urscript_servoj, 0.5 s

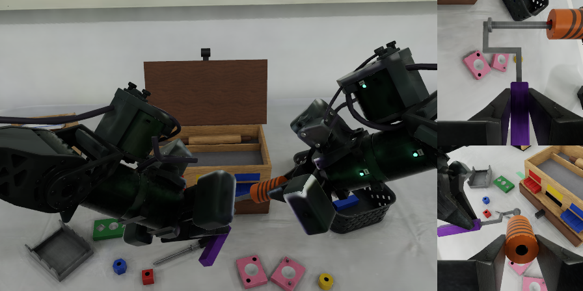R joints 36 71 38 -10 -19 -7, 235 -73 211, 34 68 -65, 82 -55 -14, 28. L joints -46 83 39 -4 22 -38, 199 16 172, 15 -72 -68, -35 -68 64, 16. Camera -105 30 561, 78 -4 -62, -5 -100 0
servoj([0.6306, 1.2474, 0.6631, -0.1811, -0.3354, -0.1273]) # right
rq_move(170) # right
servoj([-0.8112, 1.4524, 0.6827, -0.0663, 0.3867, -0.6591]) # left
rq_move(206) # left

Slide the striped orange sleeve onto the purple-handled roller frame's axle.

servoj([0.6928, 1.4420, 0.6751, 0.0171, -0.2887, -0.0769]) # right
rq_move(204) # right
servoj([-0.8100, 1.4538, 0.6810, -0.0684, 0.3844, -0.6596]) # left
rq_move(252) # left
